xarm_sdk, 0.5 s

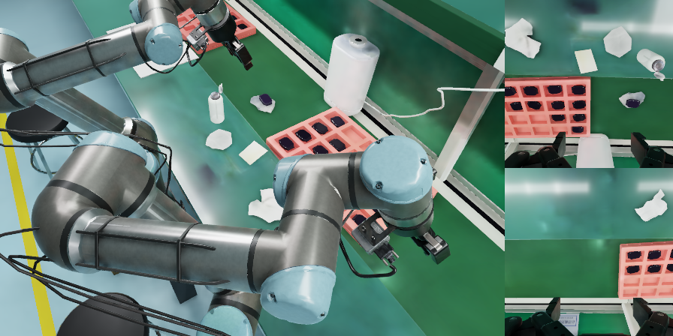R 370 -326 417, 48 -2 -88, 2 100 -2, 87. L 380 325 396, 44 1 -90, -3 100 0, 78. Camera -53 -460 1011, 32 54 -78, 86 -51 0
right.set_servo_cartesian([369.6, -325.9, 417.0, -179.0, 28.6, 179.2])
right.set_gripper_position(845)
left.set_servo_cartesian([379.7, 324.8, 396.5, 179.8, 26.2, -178.5])
left.set_gripper_position(761)

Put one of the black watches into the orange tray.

left.set_servo_cartesian([458.9, 403.7, 269.6, 184.7, 16.4, -146.8])
left.set_gripper_position(642)
